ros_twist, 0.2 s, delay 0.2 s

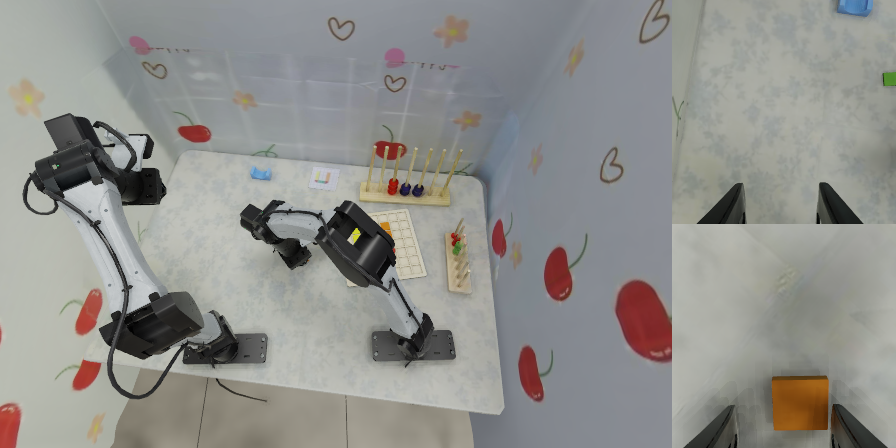R 247 59 20, 14 -17 -97, -84 -54 -3, 44. L 260 331 325, 51 1 -86, 1 -100 -1, 34. Camera -168 -46 914, 50 0 -87, -1 -100 -1

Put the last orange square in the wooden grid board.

right_twist: {linear: {x: 0.000, y: 0.000, z: 0.000}, angular: {x: -0.01, y: 0.00, z: -0.02}}
right_gripper: {position: 0.044}
left_twist: {linear: {x: 0.000, y: 0.000, z: 0.000}, angular: {x: 0.00, y: 0.00, z: 0.00}}
left_gripper: {position: 0.033}
